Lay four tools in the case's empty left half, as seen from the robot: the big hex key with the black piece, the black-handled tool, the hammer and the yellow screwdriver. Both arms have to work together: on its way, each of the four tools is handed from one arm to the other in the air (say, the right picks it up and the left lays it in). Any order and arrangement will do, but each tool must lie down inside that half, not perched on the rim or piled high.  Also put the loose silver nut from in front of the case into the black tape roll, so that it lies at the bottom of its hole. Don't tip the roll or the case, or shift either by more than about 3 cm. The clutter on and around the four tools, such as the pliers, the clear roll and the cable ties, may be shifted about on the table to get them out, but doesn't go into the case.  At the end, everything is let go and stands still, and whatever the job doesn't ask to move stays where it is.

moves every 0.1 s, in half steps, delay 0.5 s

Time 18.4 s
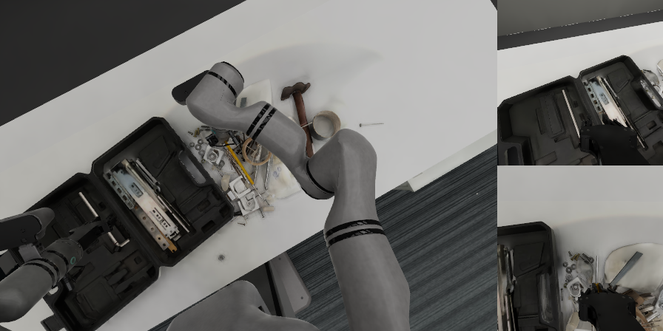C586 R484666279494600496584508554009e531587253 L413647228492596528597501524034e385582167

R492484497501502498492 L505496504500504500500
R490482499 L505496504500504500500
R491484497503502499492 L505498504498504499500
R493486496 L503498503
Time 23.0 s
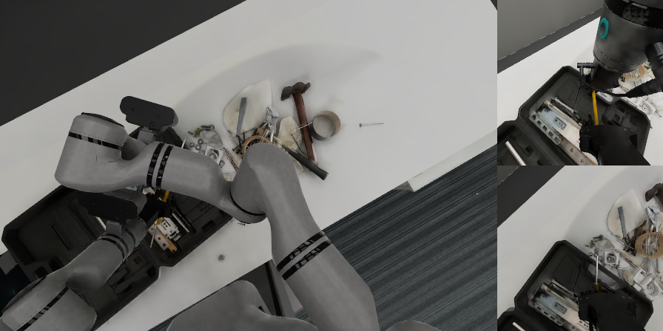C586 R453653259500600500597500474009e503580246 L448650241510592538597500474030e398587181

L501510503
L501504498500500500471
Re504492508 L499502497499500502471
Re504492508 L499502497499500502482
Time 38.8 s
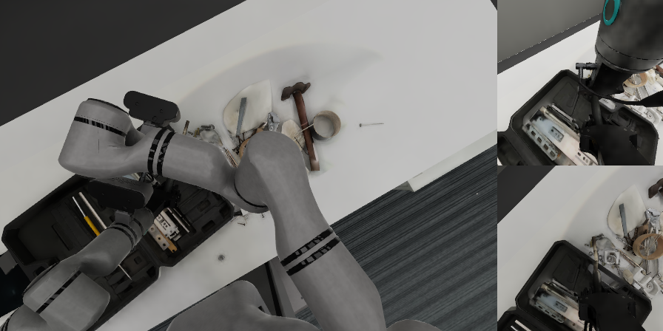C586 R453653260498600495596500474022e505575249 L450653247511591541597500474026e403593180

R500500500500500500519
R498500499499500502505
R503486516
R508474532
R519466551502500501500
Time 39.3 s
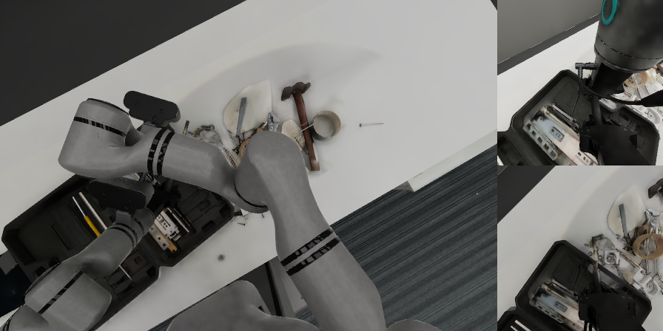C586 R454653260499600495596500474031e505575249 L450653247511591541597500474026e403593180

R524464553
R545478547502496501500 L487500489501494498490
R559494537502492501500 L469500479501488498490
R571506528501492498500 L448502465498480499490
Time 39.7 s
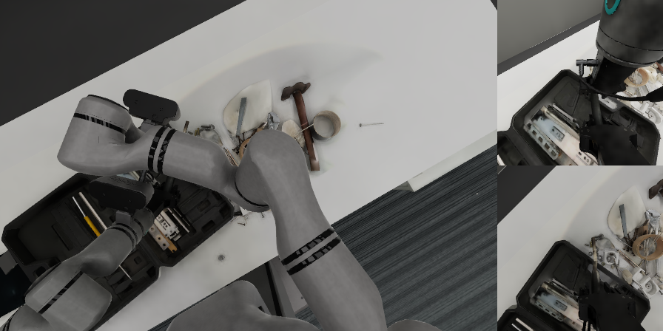C586 R454651261498600495597500474043e506574250 L450653247510591541597501474026e403593180

R573508529501492498500 L440502458497476501490
R571508528500492500500 L437502455499474502490
R573508529500492500500 L437502455499474502490
R573508529502492501500 L436504453497474501490
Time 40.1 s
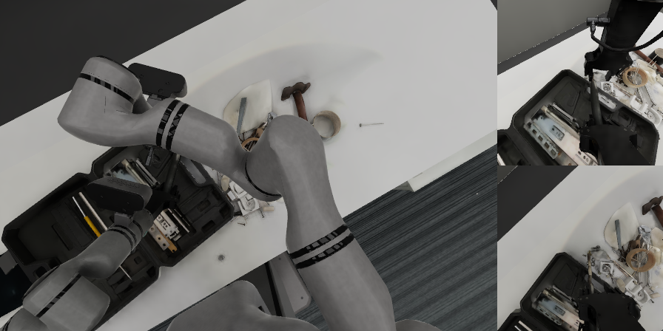C586 R460646270498600496597501478043e510571254 L449653246510590542597500476026e402593179

R571508528503492499500 L437504455500474500490
R571508528501492498500 L437502455500474500490e490516444
R569506528500492500500 L438502453497474501490
R571506528502494501500 L438502453498474499490
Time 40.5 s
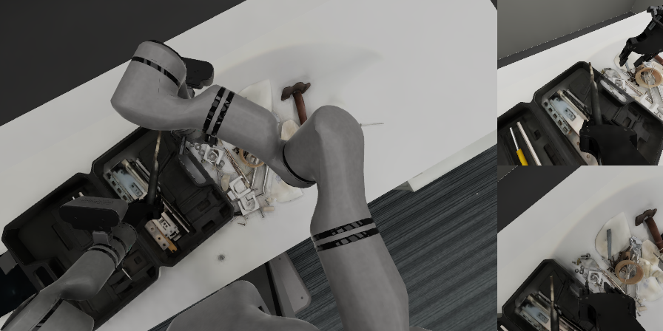C586 R474647275499600496599501485043e522574258 L438653238503590543600500493026e397595171

R571508528502494501500 L437502455500474500490
R571508528502492501500 L435504455499474502490
R569506528502492501500 L438502453499474502490
R569506528502492501500 L438502451500474500490
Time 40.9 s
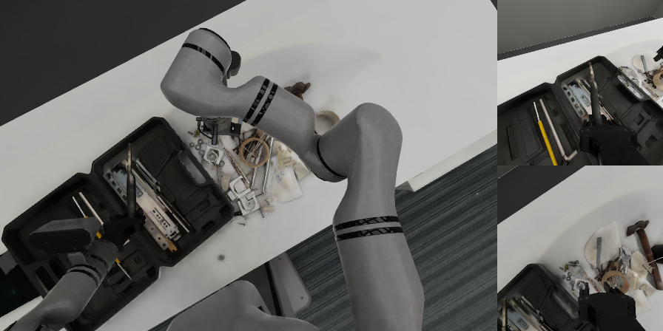C586 R488648280500600497600500492043e534575259 L425653229496591542599500511026e394597160

R569506528502492501500e544506490 L438502451498474499490
R571506528502494501500e540504488 L438502453498474499490e505504447
R573508527501494498500 L440502454499474502490e509504448
R573508527501494498500 L448514448499474502490
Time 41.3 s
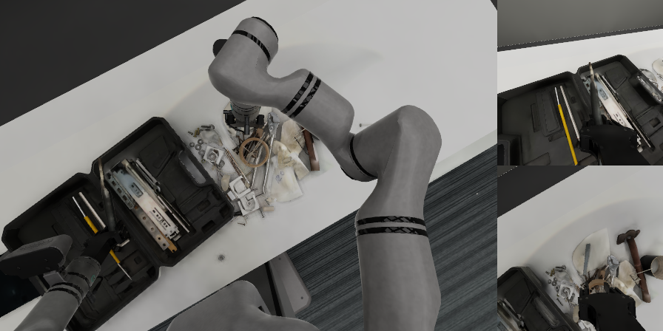C586 R501650286500600498600500499043e545575259 L413653221488591541596500528026e392598150

R569506528502492501500 L452522448500476500490
R569510528502492501500 L472540452502486501490
R569514528502494501500 L490554456503494503490
R543510517 L502538469
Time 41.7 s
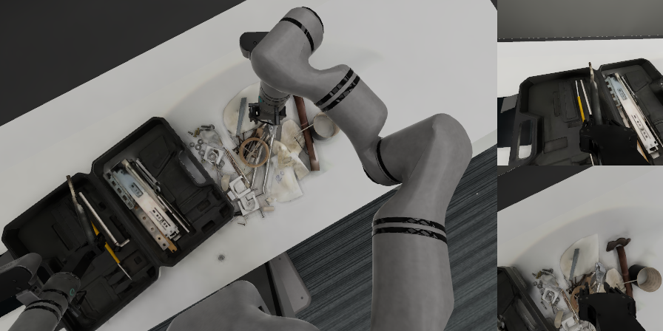C586 R515651291499600498600501507043e553576257 L401653212481591538589500545026e392598139

R535510514500498500500 L500526483
R534512518502494501500 L500524494
R540514518503496499500 L504528489
R528510512 L503516492
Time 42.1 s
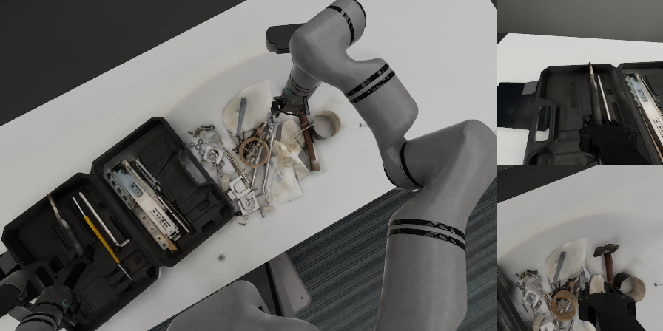C586 R530653297499600499599501515043e560574255 L394660202475589537583500555026e396598126

R522510510 L501512496
R520510509500498500500 L501512498
R521510507 L501512496
R516508508 L501508498
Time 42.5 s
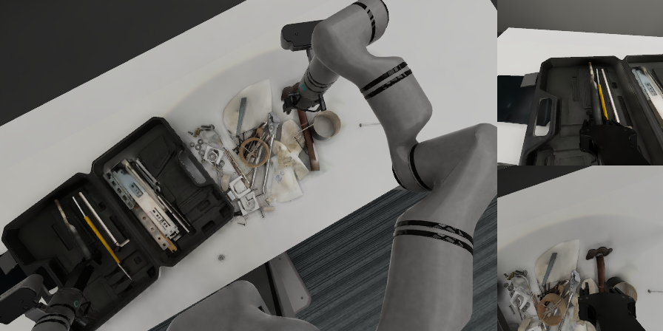C586 R536655299499600500598501518043e563574255 L394665200475589537583500556026e399599120

R513508506500498500500 L501508498
R511508504 L503504499
R511508506 L503502499
R511508506502498501500
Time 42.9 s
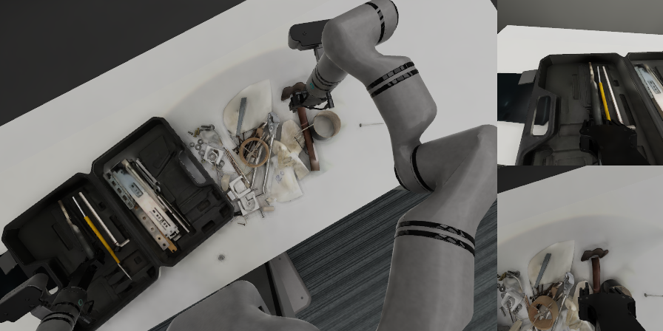C586 R540657301500600500598500520043e563574254 L394667200475589537583500556026e401599119

R507506504
R506504502
hold
hold
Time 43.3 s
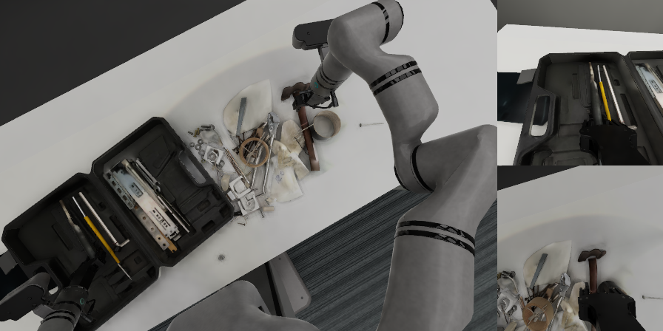C586 R542658302500600500598500520043e563574254 L394668200475589537583500556026e401599119

hold
R503518499 L501500498502500501514
R503534497 L501500498502500501511
R502552494498502499500 L501500498500500500509
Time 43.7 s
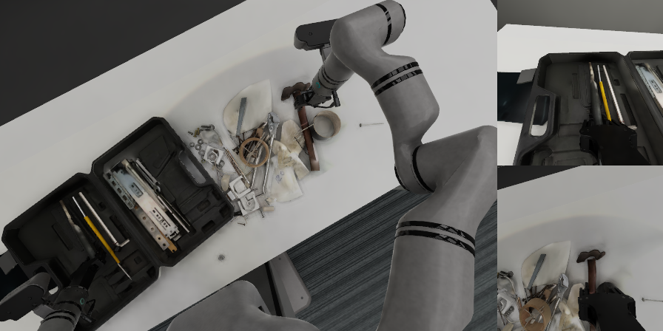C586 R543659303499600500598500521043e564574254 L394668199475589537583500556026e401599119

R501558496
R497548497 L501482498
R496534499 L503462499
R497524501 L496446507495500496500
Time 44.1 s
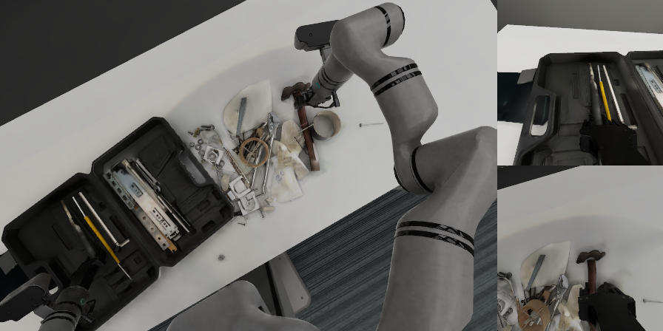C586 R543661303499600501598501521043e563575254 L394668199474589537583500556030e401599118

R498520499 L492440512488500492500
R497512501500500500460 L504444531487508494500
R500504500500500500460 L523456544489516494500
R499500502501500498470 L536470550491522495500
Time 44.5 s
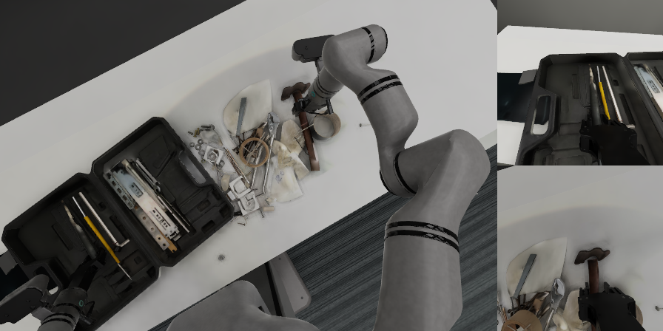C586 R544671302499600500598501520043e561579253 L394665199475589537583500556035e400599120

R499500502503500499475 L539476552494524498500
R499500502500500500475 L543482553494524498500
R499500502500500500475 L546484552494524498500
R501486504 L546484552494524498500
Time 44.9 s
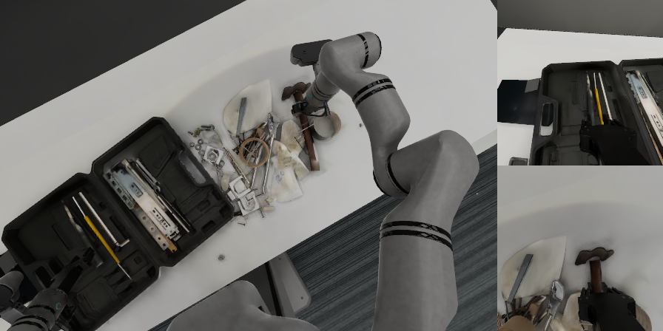C586 R544674302499600500598501520029e559581253 L394655203480593532584500554035e392596132

R499474508 L546484552494524498500
R500464513 L544484551497524497500
R494458517 L546484550497524497500
R492448518 L538486543496520499500
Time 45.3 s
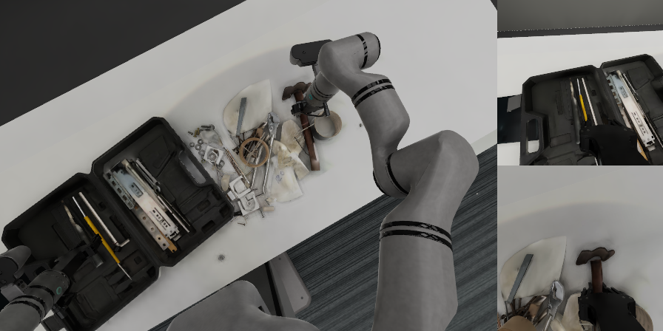C586 R544674302500600500598500520027e559581253 L402650214486594530592501540035e388593148

R494442519 L532486536496516499500
R495460515 L519494519498508499500
R495466513 L511496510499504497505
R497466509 L508498507498504499505
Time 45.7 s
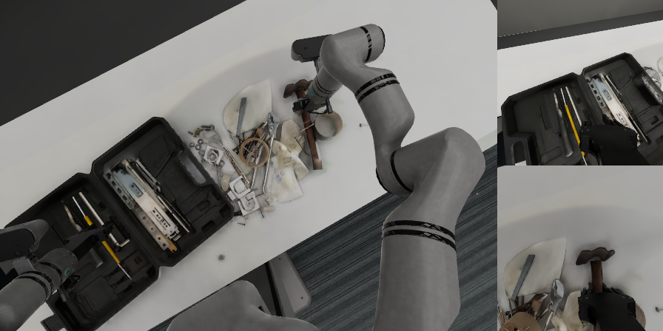C586 R544670303500600499598500520027e559579254 L411647224492595529597501523035e389590162

R495462513 L508498509
R496470511 L508500507498504499500
R495476509 L504500501
R496480507
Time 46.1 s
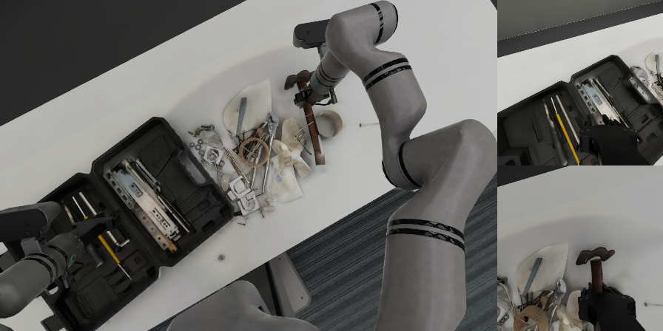C586 R543662305500600500598500520027e559574256 L416645230496596528599500514036e390588170

R497482508
R497482508
R497482508
R496482507
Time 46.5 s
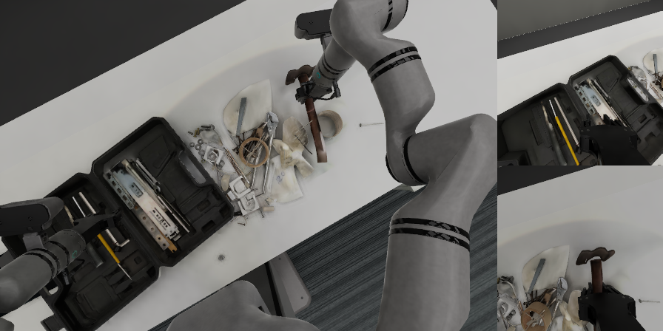C586 R543656307500600500598500520027e559572257 L417644231496596527599500512039e391587172

R496486505
R497490503
R497494503
R497496503
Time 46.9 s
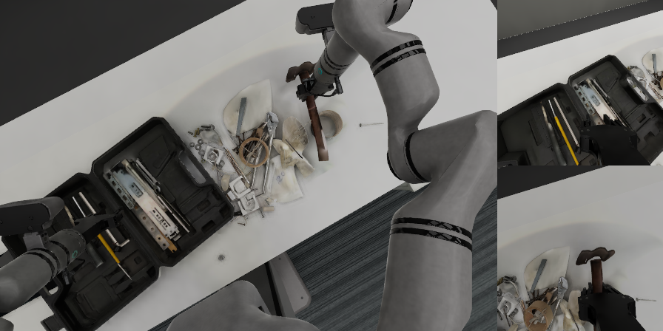C586 R543654307500600500598500520027e558570258 L417644231497596527599500512039e391587172

R497496503
R497496503
R497496503
R497496503
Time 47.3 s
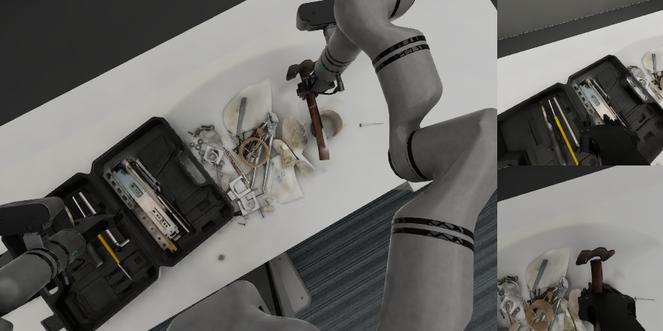C586 R543652308500600500598500520027e558569258 L417644231497596527599500512039e391587172

R497496503
R497496501
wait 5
R486502491500504500490
R470502483
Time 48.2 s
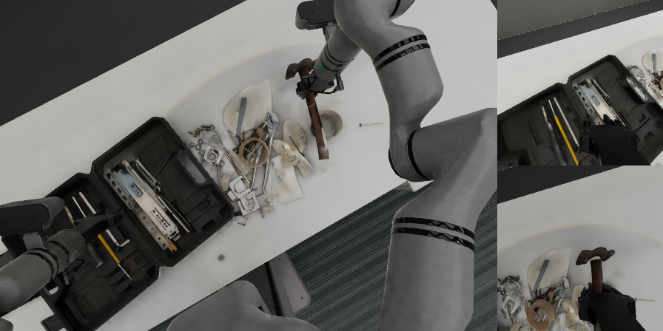C586 R542651308500600500598500520027e558569258 L417644231497596527599500512039e391587172

R450502472500504500490
R440504467500508500490
R436504463500506500490
R439504462498506499490
R439504462498508499490
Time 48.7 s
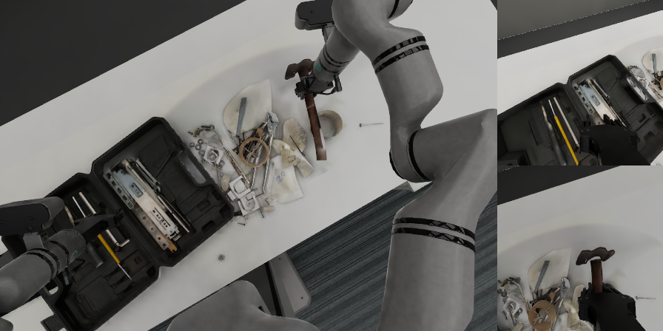C586 R541651307500600500598500518027e559569258 L417644231497596527599500512039e391587172

R434504465500506500490
R431502466500504500490
R435502463500506500490
R432502464500506500490
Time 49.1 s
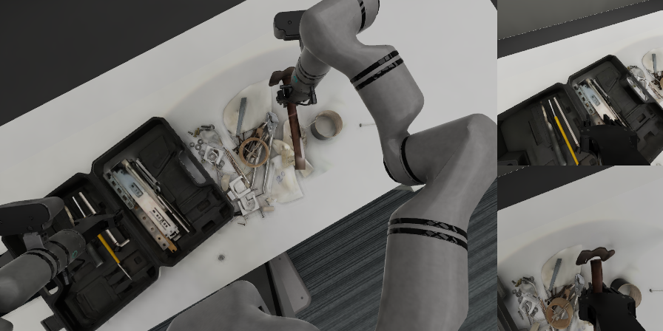C586 R529651301500600501599500512027e558572257 L417644231497596527599500512039e391587172

R432504464499506502490
R432502464499506502490
R433502462500506500490
R431502462500506500490
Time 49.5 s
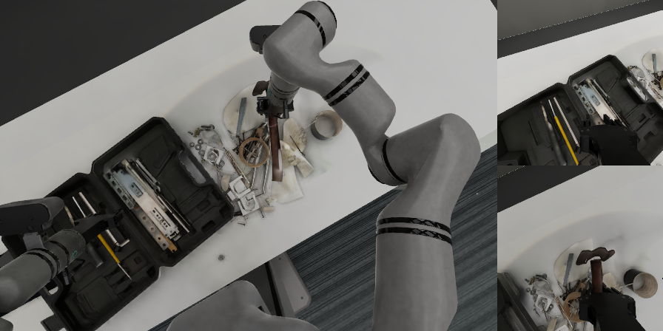C586 R516652294500600501600500505027e553575257 L417644231497596527599500512039e391587172

R431502462500506500490
R432502464500506500490
R430502463500506500490
R431502462500506500490e438514489 L517500506504506499500
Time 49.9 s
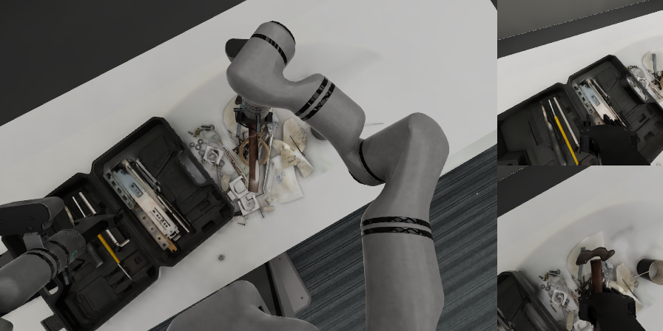C586 R504652287500600500600500498027e546578258 L417644231497596527599500512039e391587172

R431502462498506499490e439514487 L534500512507512498500
R431502460497506501490 L553500518509518499505
R431500462499506502490 L561498521511520499505
R431500462500508500490 L568496523513522498507
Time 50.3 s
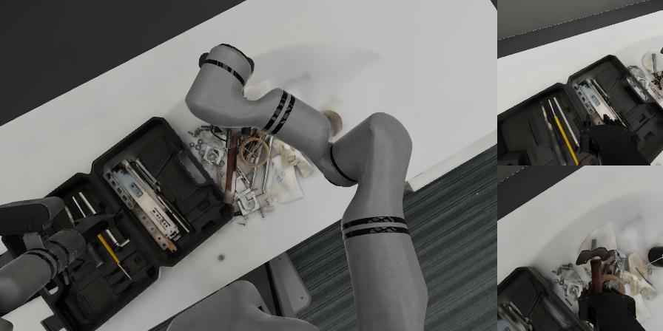C586 R490652280500600501600500491027e537580257 L417644231497596527599500512039e391587172

R431502462500508500490 L566496523513522498505
R429502461500506500490 L566498523513522498506
R433502462500506500490 L566498523513522498500
R436500465502504501490 L566498523513522498506
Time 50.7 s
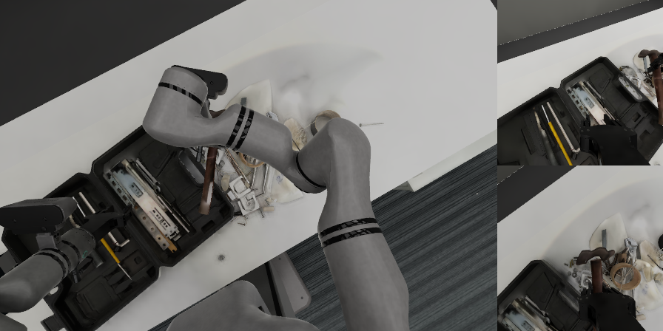C586 R477652273500600500599500485027e525581255 L424644234499595532600500503042e393588173

R445500469502504501490 L564498522511522498500
R467500480 L542498514507514498500
R479502487500500500490 L525512515504506499496e518516502
R486502493500502500490 L517524518502504501500e518520498
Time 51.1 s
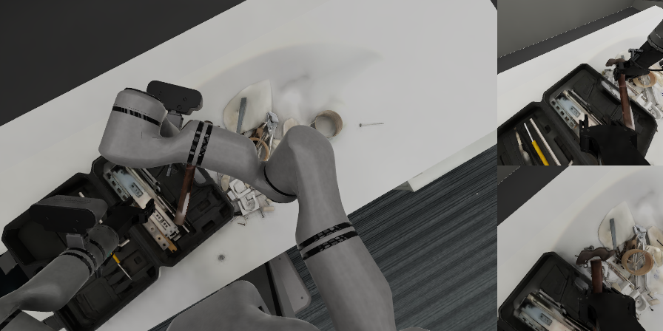C586 R463653265500600500597500477027e513580252 L438644239506591540599499486050e396591176

R482500492 L521526513501504498500
R487500494 L514516509
R493500496 L508516507
R497500497 L506516508
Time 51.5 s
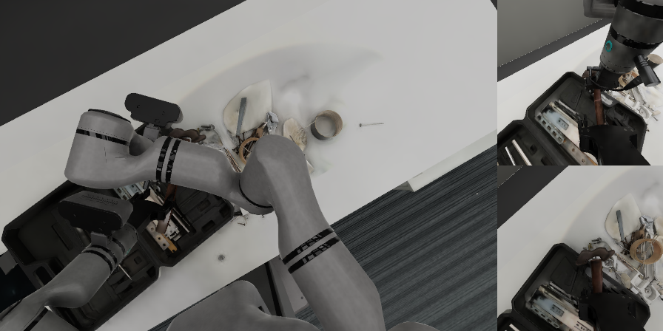C586 R456653261500600501597500475027e506579249 L446644242511589544597500476053e399592177

L504514508
L504512506
L503510503
L505510504500500500493
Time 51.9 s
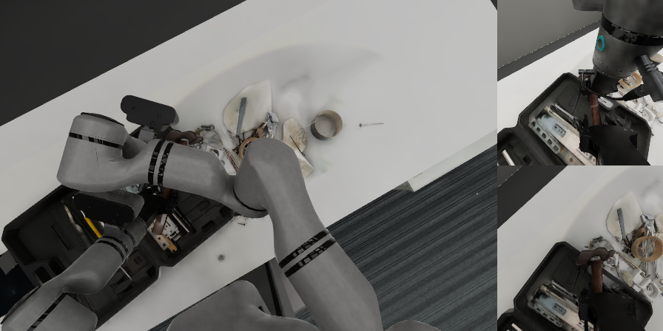C586 R454653260500600501597500474027e504578248 L449648245512589545597500474050e402595177

L504510506502500501493
L504512506502502501495
L503508503501500498460
L502502501499500497460
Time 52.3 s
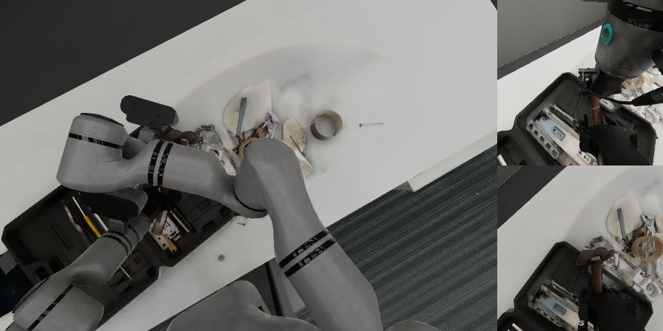C586 R454653260500600501597500474027e504578248 L449651246512589545597500474050e402595177

L502500501500500500468
L502500501500500500475
L502500501500500500475
L502500501500500500475
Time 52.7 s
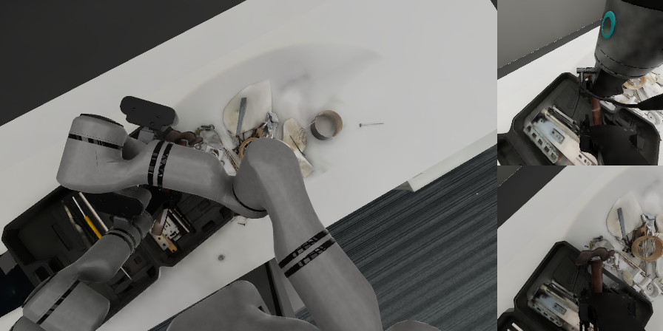C586 R454653260500600501597500474027e504578248 L450652247512588545596500474038e403596176

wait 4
R500500500500500500522
R500500500500500500522
R500500500500500500519
R502500501500502500505 L501496503
R505488516 L501496503
R509478530 L502496501
